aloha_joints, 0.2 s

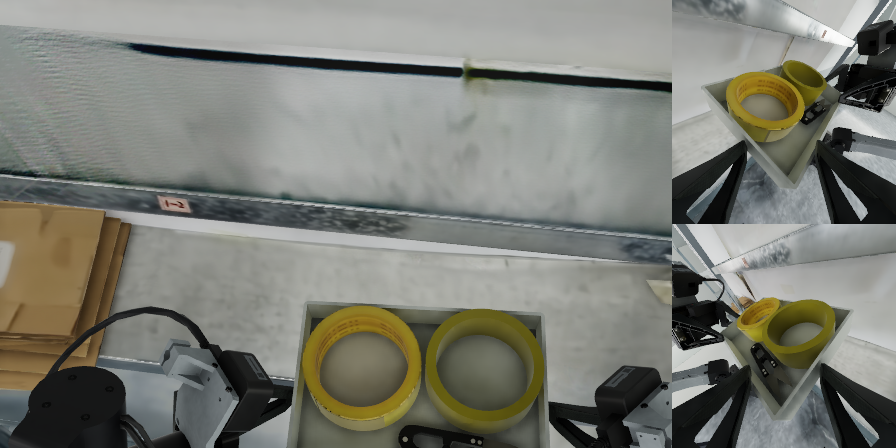R joints 10 33 54 -49 -39 0, 165 -94 318, 57 74 -36, 69 -66 -29, 72. L joints -12 35 52 -48 42 2, 163 81 308, 49 -79 -37, -74 -60 31, 73. Camera -5 10 899, 52 9 -85, 10 -99 -5
[-0.210, 0.604, 0.912, -0.834, 0.734, 0.036, 0.74, 0.178, 0.576, 0.936, -0.849, -0.683, -0.005, 0.73]

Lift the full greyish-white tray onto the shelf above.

[-0.234, 0.745, 1.238, -0.954, 0.870, 0.048, 0.74, 0.205, 0.714, 1.260, -0.982, -0.826, -0.013, 0.73]
